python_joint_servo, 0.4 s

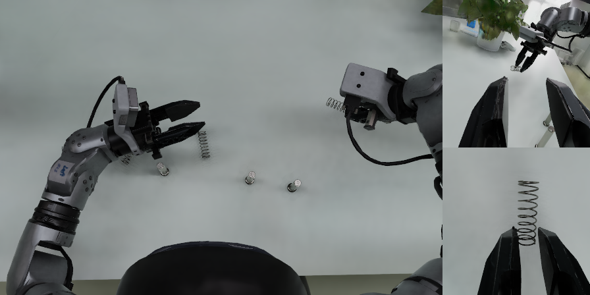R joints -53 -62 42 22 16 24 67, 327 -218 78, 17 37 -91, 94 -33 4, 16. L joints -24 42 -17 5 -57 10 -56, 290 46 156, 28 -95 13, -91 -23 34, 32. Camera 99 7 718, 24 0 -97, 0 -100 0
right.servo_j([-0.932, -1.076, 0.736, 0.382, 0.278, 0.415, 1.174])
right.gripper.move(0.016)
left.servo_j([-0.415, 0.739, -0.301, 0.089, -0.987, 0.180, -0.973])
left.gripper.move(0.032)

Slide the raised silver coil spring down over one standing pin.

right.servo_j([-0.861, -1.124, 0.663, 0.136, 0.356, 0.520, 1.052])
right.gripper.move(0.000)
